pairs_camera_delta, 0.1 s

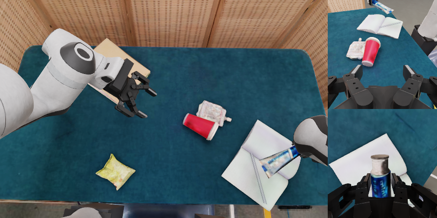R 469 135 727, 0 39 92, 42 84 -35, 36. L -50 -15 697, 72 50 48, -35 86 -37, 74. Camera 861, 0 -37 -93

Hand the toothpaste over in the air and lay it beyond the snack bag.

R: position x=-37 y=-11 z=-10 rotation rx=+1.0 ry=+1.6 rz=+4.0 grip=-36 | L: position x=-31 y=+1 z=-5 rotation rx=+2.5 ry=-5.3 rz=+1.2
